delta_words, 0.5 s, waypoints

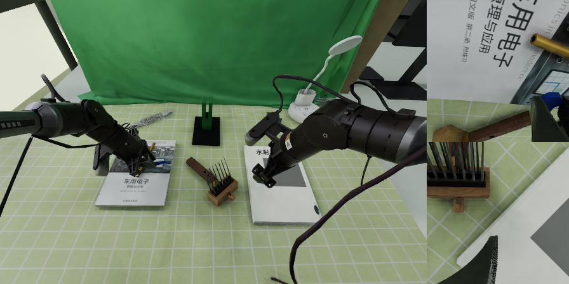R 159 389 283, -11 94 32, 70 -15 69, 98. L -168 456 330, 38 91 17, -27 -6 96, 18. Camera 515, 3 74 67, 100 -4 0

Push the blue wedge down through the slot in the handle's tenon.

R right 0 open 1 L right 13 up 71 away 34 tipaway 23 cw 11 tipleft 7 close 18
